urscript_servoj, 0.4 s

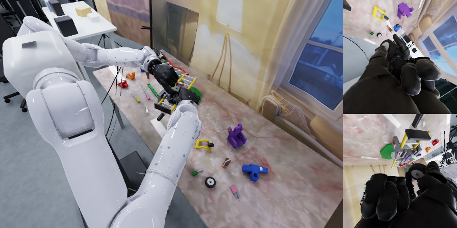R joints -100 -28 80 -122 -16 -8 8, 381 -123 263, -18 85 -50, -98 -18 4, 44, tips -23 -123 182, -20 -181 187, -18 -134 104, -4 -136 98, 14 -135 95. L joints 49 -56 -32 -101 81 -35 22, 369 -105 282, -21 -54 -82, 18 -84 51, 12, tips 17 144 190, 14 166 179, 1 131 108, 14 131 99, 30 132 94. Camera 39 -550 773, 39 54 -75, 81 -59 0
servoj([-1.7444, -0.4889, 1.3915, -2.1224, -0.2825, -0.1475, 0.1443]) # right
rq_move(138) # right
set_thumb([-0.023, -0.123, 0.182]) # right
set_index([-0.020, -0.181, 0.187]) # right
set_middle([-0.018, -0.134, 0.104]) # right
set_ring([-0.004, -0.136, 0.098]) # right
set_little([0.014, -0.135, 0.095]) # right
servoj([0.8495, -0.9827, -0.5646, -1.7625, 1.4070, -0.6055, 0.3900]) # left
rq_move(222) # left
set_thumb([0.017, 0.144, 0.190]) # left
set_index([0.014, 0.166, 0.179]) # left
set_middle([0.001, 0.131, 0.108]) # left
set_ring([0.014, 0.131, 0.099]) # left
set_little([0.030, 0.132, 0.094]) # left

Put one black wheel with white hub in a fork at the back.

servoj([-1.7478, -0.4883, 1.3923, -2.1264, -0.2835, -0.1450, 0.1430]) # right
rq_move(103) # right
set_thumb([-0.029, -0.118, 0.183]) # right
set_index([-0.025, -0.186, 0.188]) # right
servoj([0.8492, -0.9826, -0.5650, -1.7611, 1.4080, -0.6056, 0.3881]) # left
rq_move(252) # left
